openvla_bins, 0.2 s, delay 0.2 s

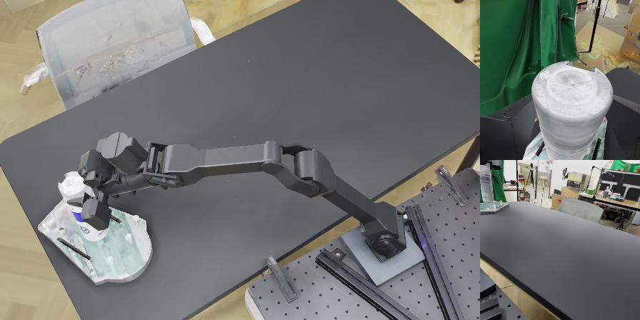R -337 61 1198, -89 20 40, 6 -83 56, 54. Camera 1261, 0 -56 -83

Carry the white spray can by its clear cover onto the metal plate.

128 130 130 128 128 128 127
